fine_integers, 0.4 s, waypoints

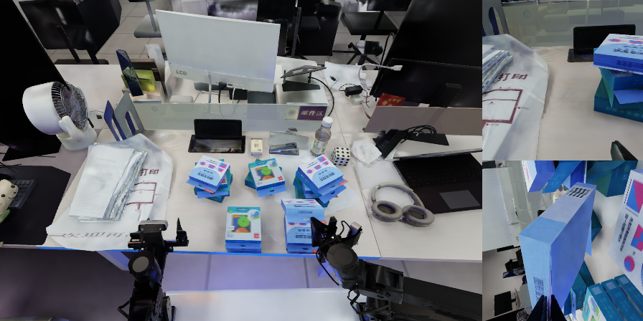R 220 -143 180, 93 22 -29, -31 4 -95, 2. L 244 313 142, 99 5 -15, 4 -100 -7, 88. Camera -99 62 858, 63 1 -77, -1 -100 -2
21997,-14258,17985,-14681,12959,-8310,187,24440,31266,14218,-23270,309,-19896,8780

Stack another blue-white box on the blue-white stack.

18940,-15463,12545,-15274,13615,-7852,0,24440,31274,14237,-23264,305,-19899,8780
